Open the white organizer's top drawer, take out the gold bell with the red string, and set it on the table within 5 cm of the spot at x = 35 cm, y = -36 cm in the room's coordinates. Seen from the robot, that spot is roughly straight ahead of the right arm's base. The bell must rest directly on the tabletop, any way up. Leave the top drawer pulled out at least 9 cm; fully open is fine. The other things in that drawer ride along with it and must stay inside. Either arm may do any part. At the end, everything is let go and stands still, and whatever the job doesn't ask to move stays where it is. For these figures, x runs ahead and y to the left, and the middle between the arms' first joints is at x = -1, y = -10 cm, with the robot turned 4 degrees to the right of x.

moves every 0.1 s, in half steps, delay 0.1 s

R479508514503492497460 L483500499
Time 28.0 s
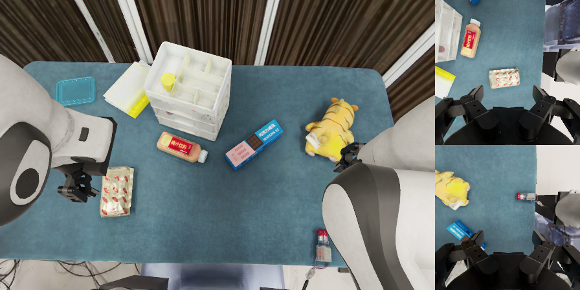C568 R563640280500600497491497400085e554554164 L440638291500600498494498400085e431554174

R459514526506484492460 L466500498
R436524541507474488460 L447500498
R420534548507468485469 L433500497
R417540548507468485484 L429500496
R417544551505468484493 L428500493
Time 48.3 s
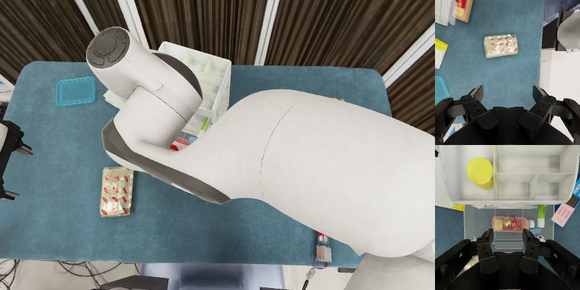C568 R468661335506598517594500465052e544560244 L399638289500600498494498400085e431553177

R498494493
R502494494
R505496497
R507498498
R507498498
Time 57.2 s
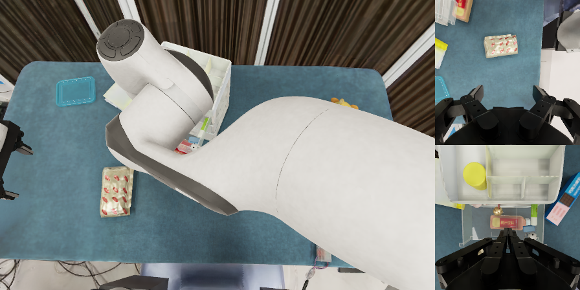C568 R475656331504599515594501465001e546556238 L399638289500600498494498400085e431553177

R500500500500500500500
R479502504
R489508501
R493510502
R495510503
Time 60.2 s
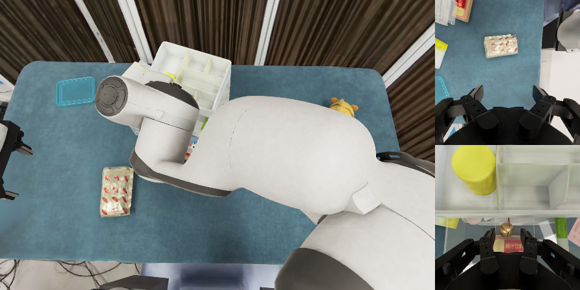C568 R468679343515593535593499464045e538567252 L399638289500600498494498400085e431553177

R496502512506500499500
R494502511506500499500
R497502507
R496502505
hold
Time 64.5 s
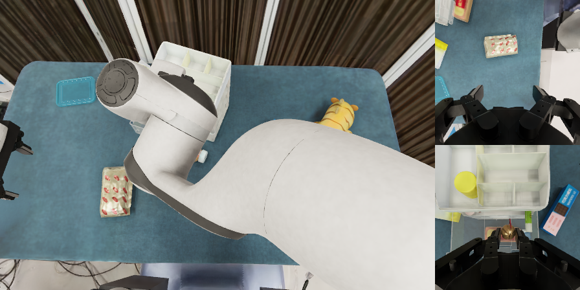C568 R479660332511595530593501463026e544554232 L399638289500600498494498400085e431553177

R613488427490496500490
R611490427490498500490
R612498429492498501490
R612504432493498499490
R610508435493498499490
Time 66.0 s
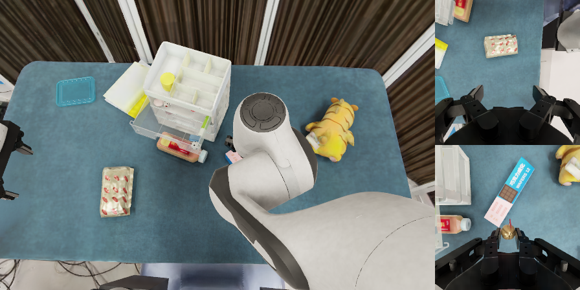C568 R526677311505599512593500464026e551547214 L399638289500600498494498400085e431553177

R595530440493500502490
R592528441493500502490
R592530441493500502490
R590530439492498504490
R588532443492498504490
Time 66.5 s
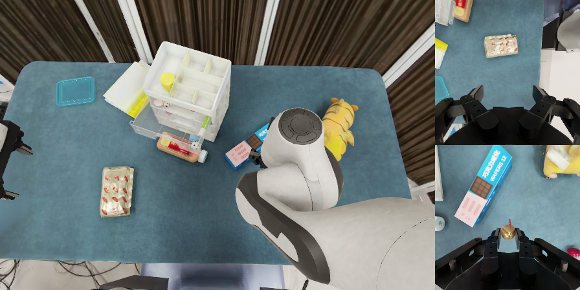C568 R541686304504600507593499464026e554547215 L399638289500600498494498400085e431553177

R587536444492498504490
R585540446491500505490
R570538451492500506490
R562548455492500506490
R556556460492498506490
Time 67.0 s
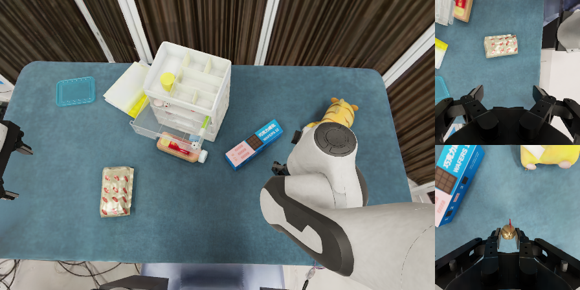C568 R555692298502600502593498464026e556547217 L399638289500600498494498400085e431553177

R539546468493498505490
R529552474
R519550480
R515548481
R514544483
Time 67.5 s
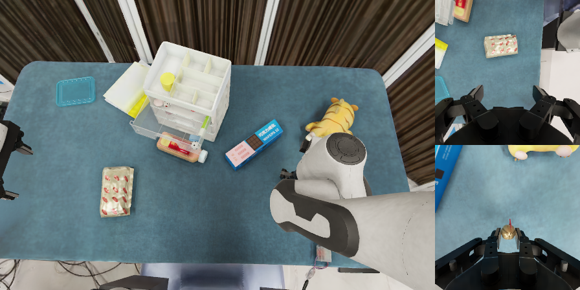C568 R560702295500600500593500464026e559549225 L399638289500600498494498400085e431553177

R514538483
R511532486
R512522489
R510516490
R509514492
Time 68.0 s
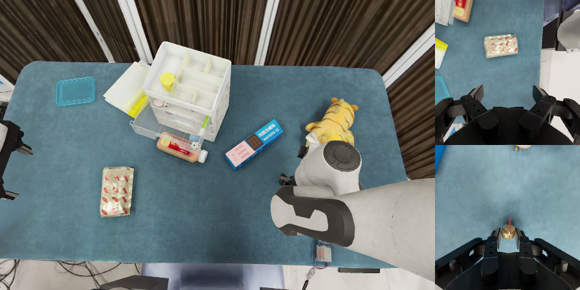C568 R560708294500600499594500465026e561552231 L399638289500600498494498400085e431553177

R508514494
R507514495
R507514495
R505510494
R504506495
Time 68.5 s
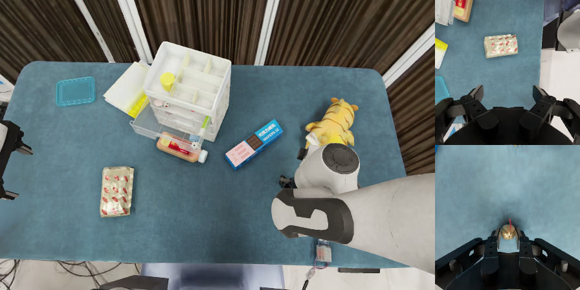C568 R561710294500600499594500465026e562553234 L399638289500600498494498400085e431553177

R504502495
R504502495
R504502495
R504502495
R504502495
R502502494
R502502494
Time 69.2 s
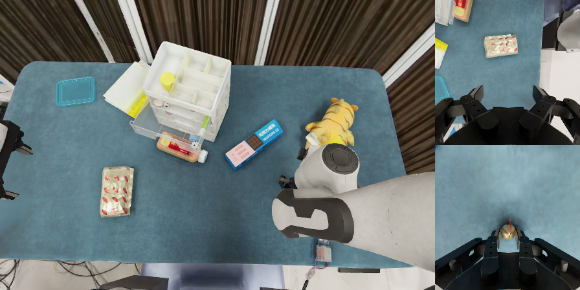C568 R561710294500600499594500465026e562553234 L399638289500600498494498400085e431553177

R502502494
R502502494500500500532
R502502494500500500532
R502502494500500500532
R501502496500500500525
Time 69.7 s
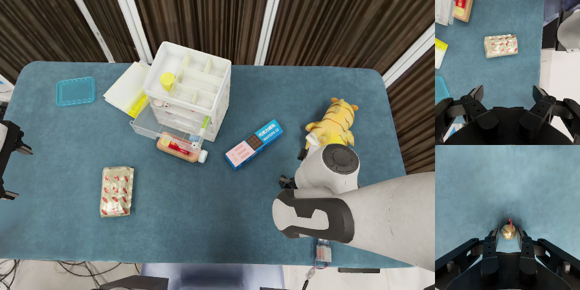C568 R562711293500600499594499465046e562553235 L399638289500600498494498400085e431553177

R498498499502500501512
R497494500
R497492500
R497494500
R497494500
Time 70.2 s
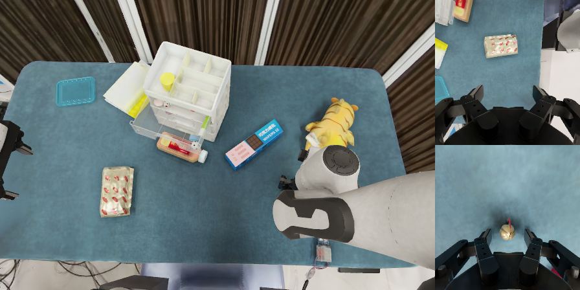C568 R562712293500600499593500464058e562554235 L399638289500600498494498400085e431553177

R497494500
R498494499
R498494499
R501472498
R501450498
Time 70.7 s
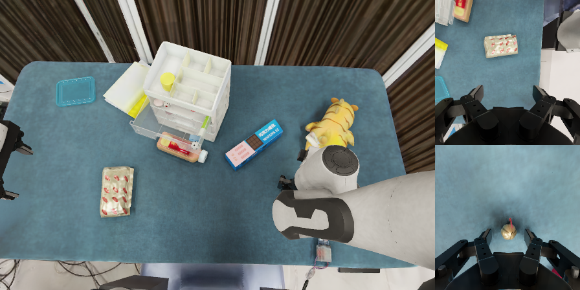C568 R561711293500600500593500464058e562553233 L399638289500600498494498400085e431553177

R505416497
R508388494
R512368489
R515358484
R515372481
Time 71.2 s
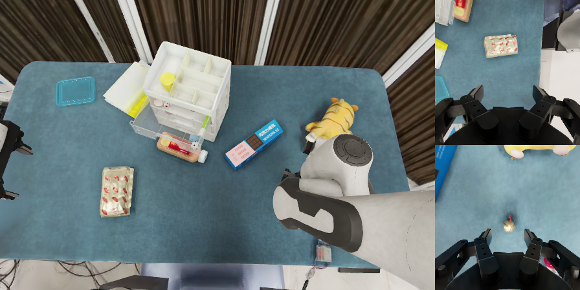C568 R562696295499600499593500464058e559548219 L399638289500600498494498400085e431553177

R512388479
R508416481
R507440482
R504462485
R503476490
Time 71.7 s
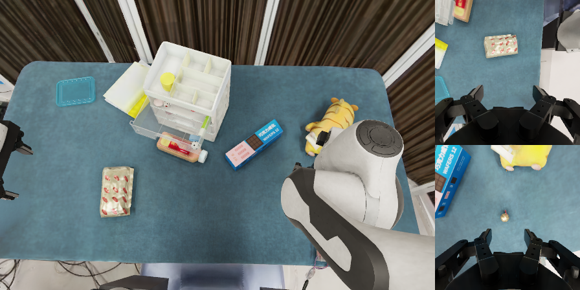C568 R564680293501600501593499464058e554546201 L399638289500600498494498400085e431553177

R502486491
R501490493
R501492493
R501492493
R501492496
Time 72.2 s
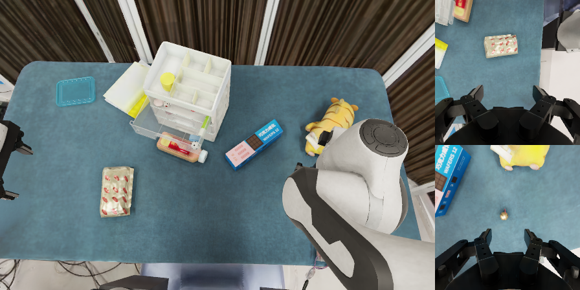C568 R564679292501600500593499464058e554546199 L399638289500600498494498400085e431553177

R498492499
R494494501
R493496502
R493500502
R496502502
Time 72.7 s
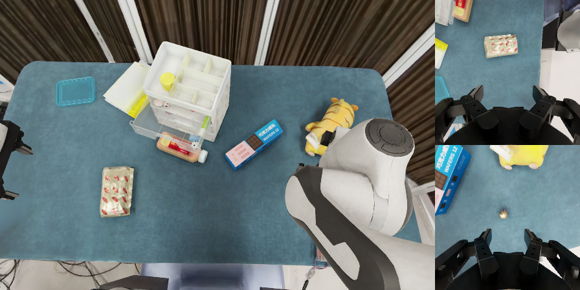C568 R564678292500600500594500465058e554546198 L399638289500600498494498400085e431553177

hold
hold
hold
hold
hold
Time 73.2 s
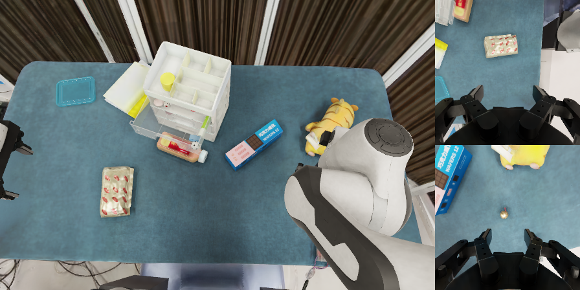C568 R564678292500600500594500465058e554546198 L399638289500600498494498400085e431553177

hold
hold
hold
hold
hold
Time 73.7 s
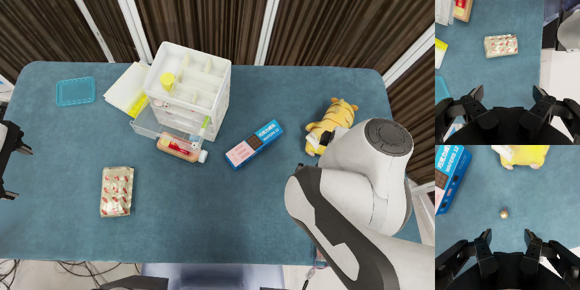C568 R564678292500600500594500465058e554546198 L399638289500600498494498400085e431553177

hold
hold
hold
hold
hold
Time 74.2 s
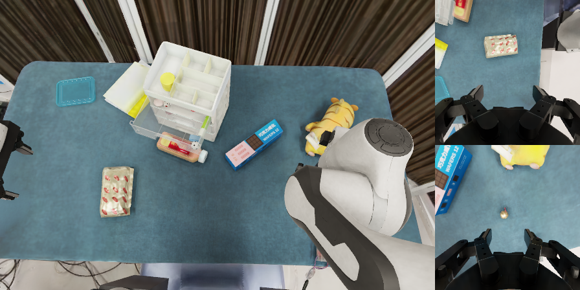C568 R564678292500600500594500465058e554546198 L399638289500600498494498400085e431553177

done
